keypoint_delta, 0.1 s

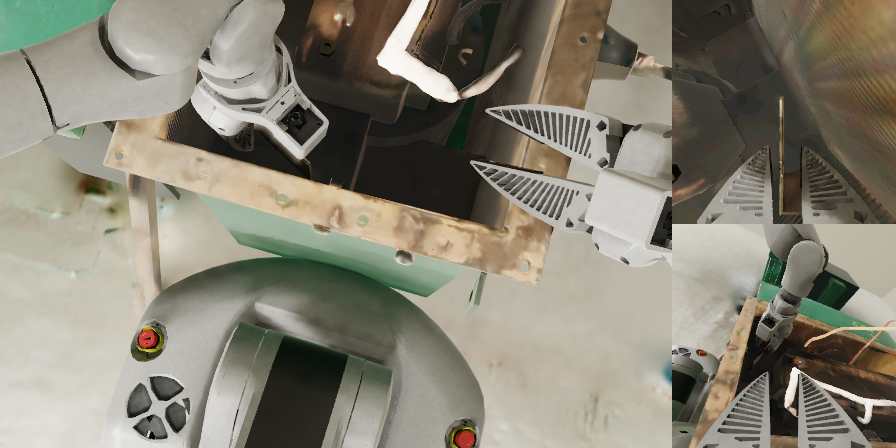R 135 696 179, -64 62 45, 25 -39 89, 35. L -87 950 263, 0 100 0, -68 0 -73, 38. Camera 1119, 0 99 16, 100 0 0

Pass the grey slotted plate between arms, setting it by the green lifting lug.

R500500500499502496501498504 L502503503526499528474499472
